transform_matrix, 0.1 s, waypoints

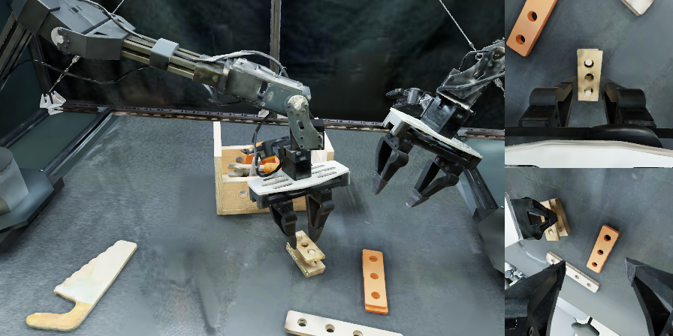R 5 -215 119, -17 43 -89, 23 -86 -46, 60. L -27 -85 41, -14 -9 -99, -52 86 -1, 28. Camera -495 -67 480, 83 11 -55, 13 -99 0
right matrix: 0.959 0.228 -0.166 0.005 0.279 -0.858 0.432 -0.215 -0.044 -0.460 -0.887 0.119; gripper: 0.060
left matrix: -0.845 -0.518 -0.136 -0.027 -0.509 0.855 -0.093 -0.085 0.164 -0.009 -0.986 0.041; gripper: 0.028

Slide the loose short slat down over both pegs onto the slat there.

right matrix: 0.959 0.230 -0.168 0.005 0.281 -0.857 0.432 -0.214 -0.044 -0.461 -0.886 0.119; gripper: 0.061
left matrix: -0.852 -0.517 -0.084 -0.026 -0.514 0.856 -0.059 -0.085 0.102 -0.007 -0.995 0.034; gripper: 0.017
